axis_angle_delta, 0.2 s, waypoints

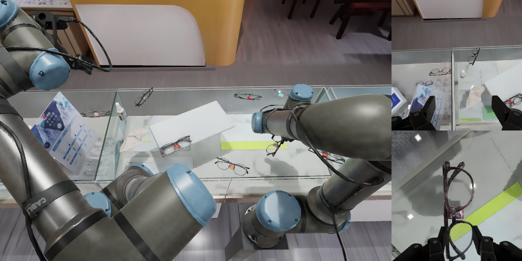R 377 -420 12, 0 0 -100, 58 81 0, 45. L 380 343 420, 49 -1 -87, -2 -100 0, 88. Camera -196 -28 916, 57 -1 -82, -2 -100 0

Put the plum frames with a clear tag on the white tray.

right gripper: 0.5
